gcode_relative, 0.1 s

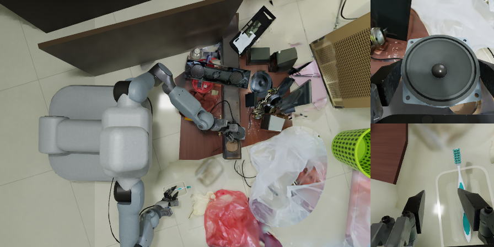R 207 -351 127, 48 38 -79, 27 -92 -27, 43. L 590 11 205, 78 -26 -57, -12 -96 27, 82. Camera 203 107 2017, 3 -2 -100, 100 1 3

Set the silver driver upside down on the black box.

T1 G91 G1 X13.0 Y9.0 Z6.9 A2.7 B-0.3 C-0.4 S48.3
T2 G91 G1 X2.1 Y-6.2 Z5.4 A-2.9 B-0.1 C-0.8 S41.7
